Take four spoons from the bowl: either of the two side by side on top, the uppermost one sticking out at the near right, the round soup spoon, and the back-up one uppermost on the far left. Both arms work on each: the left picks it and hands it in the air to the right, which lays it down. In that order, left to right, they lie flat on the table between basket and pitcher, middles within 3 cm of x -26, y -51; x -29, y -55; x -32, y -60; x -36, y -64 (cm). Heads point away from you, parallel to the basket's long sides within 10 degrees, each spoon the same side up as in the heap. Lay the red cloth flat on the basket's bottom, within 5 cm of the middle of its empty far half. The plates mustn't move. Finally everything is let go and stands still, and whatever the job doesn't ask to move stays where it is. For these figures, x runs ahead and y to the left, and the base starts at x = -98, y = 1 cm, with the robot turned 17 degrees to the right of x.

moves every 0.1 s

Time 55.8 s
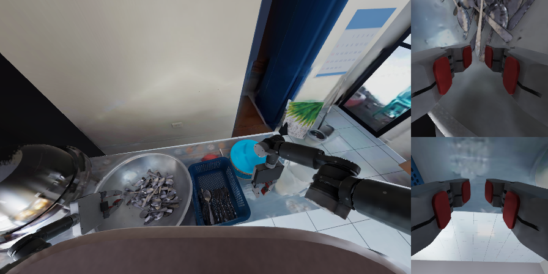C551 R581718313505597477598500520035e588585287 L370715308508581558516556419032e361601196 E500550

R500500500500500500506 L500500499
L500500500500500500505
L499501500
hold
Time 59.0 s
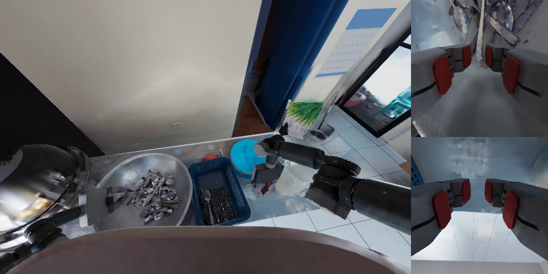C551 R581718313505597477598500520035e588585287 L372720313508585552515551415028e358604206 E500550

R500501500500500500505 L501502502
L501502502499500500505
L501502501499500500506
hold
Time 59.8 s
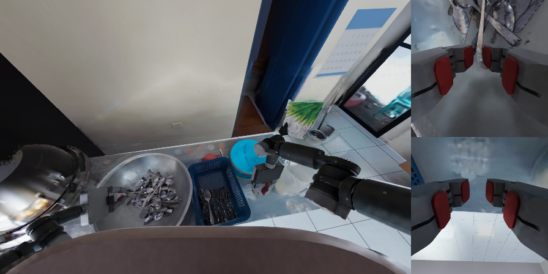C551 R581718313505597477598500520037e588585287 L372720314508585551514550415026e357604208 E500550

L500500500500500499505
L500500500500500500505
hold
R500501500500500500505
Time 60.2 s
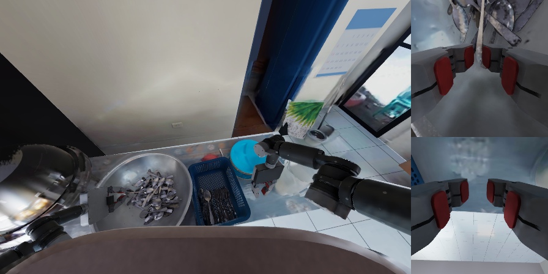C551 R581718313505597477598500520038e588585287 L372720314508586551515550414028e357604208 E500550

L500501500500500499508
hold
R501501500500500500506
R500500500 L500500500500500500506
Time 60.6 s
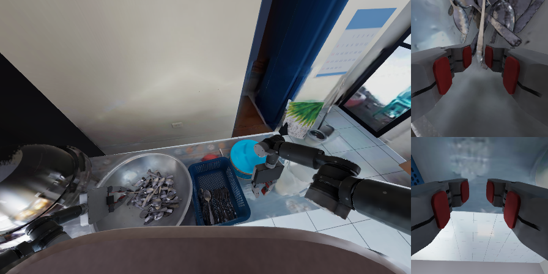C551 R581718313505597477598500520038e588585287 L372720314509585551515550415030e357604208 E500550

L500500500500500500505
hold
hold
L500501500500500500506
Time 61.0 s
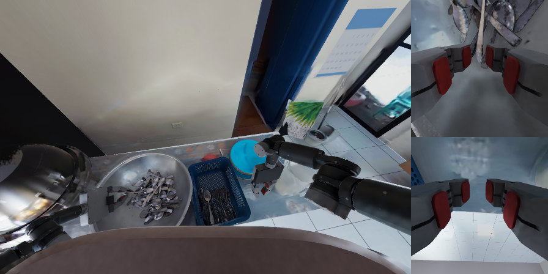C551 R581718313505597477598500520034e588585287 L372720314509585551515550414031e357604208 E500550

hold
hold
L500501500500500500509
hold
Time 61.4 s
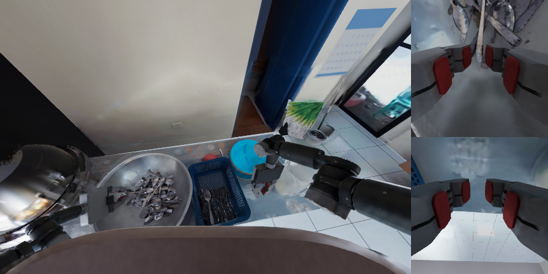C551 R581718313505597477598500520033e588585287 L372720314509585551515550414028e357604208 E500550

hold
L500501500500500500505
L500500500500500500505
hold
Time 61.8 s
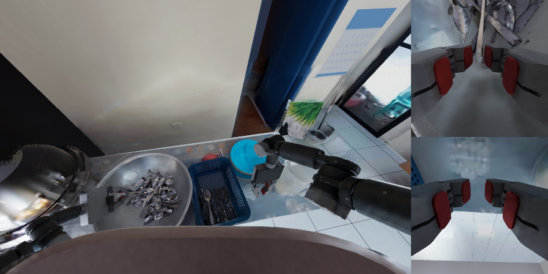C551 R581718313505597477598500520035e588585287 L372720314509586551515550414025e357604208 E500550

hold
L500501500500500500508
hold
hold
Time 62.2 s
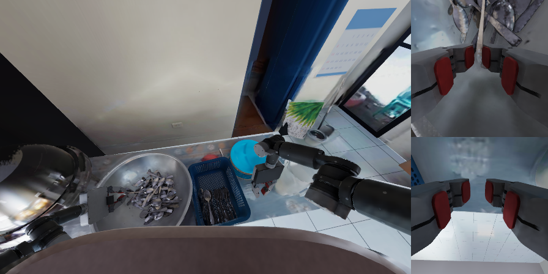C551 R581718313505597477598500520036e588585287 L372720314509586551515550414027e357604208 E500550

L500500500500500500506
hold
hold
R500501500500500500505 L500501500500500500505
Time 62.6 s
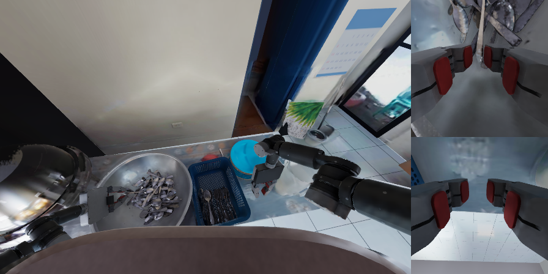C551 R581718313505597477598500520038e588585287 L372720314509585551515550414030e357604208 E500550

L500501500500500500506
hold
hold
L500501500500500500508
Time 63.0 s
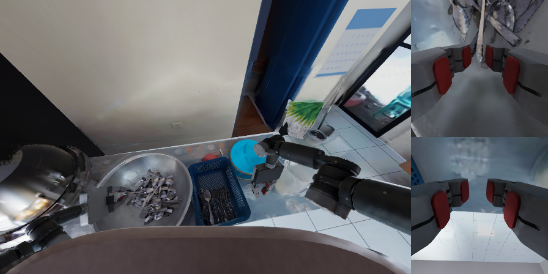C551 R581718313505597477598500520038e588585287 L372720314509585551515550414032e357604208 E500550

hold
hold
L500500500500500500505
R500501500500501500505 L500500500500500500506
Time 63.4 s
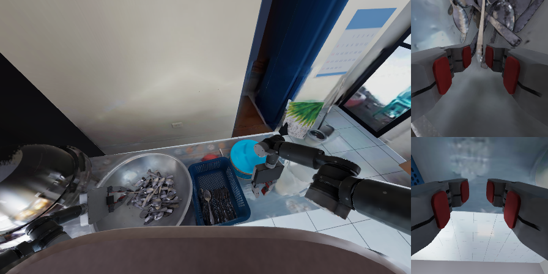C551 R581718313505597477598500520038e588585287 L372720314509585551515550414032e357604208 E500550

hold
hold
R500500500500500500505 L500501500500500500508
hold
